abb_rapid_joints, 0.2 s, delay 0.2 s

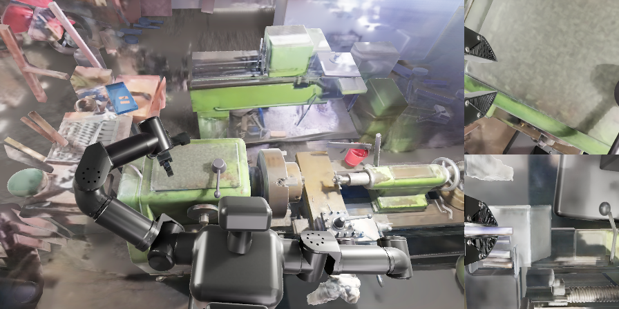R joints -63 -86 133 -109 4 13 8, 144 -424 -297, 14 11 -99, 98 13 15, 11. L joints 21 129 30 -117 77 67 -41, 386 337 117, 0 0 -100, -84 -55 0, 39. Camera -200 23 1154, 56 2 -83, 7 -100 2
T_ROB_R: MoveAbsJ [-63.3,-85.9,133.1,-108.5,4.3,13.3,8.5], vmax, fine, tool0;
T_ROB_R: g_MoveTo 11.2;
T_ROB_L: MoveAbsJ [21.0,129.1,30.3,-116.8,77.3,67.0,-40.6], vmax, fine, tool0;
T_ROB_L: g_MoveTo 38.7;

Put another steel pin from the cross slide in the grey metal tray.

T_ROB_R: MoveAbsJ [-62.5,-84.1,133.5,-106.7,3.4,12.9,7.0], vmax, fine, tool0;
T_ROB_R: g_MoveTo 0.0;
T_ROB_L: g_MoveTo 40.2;
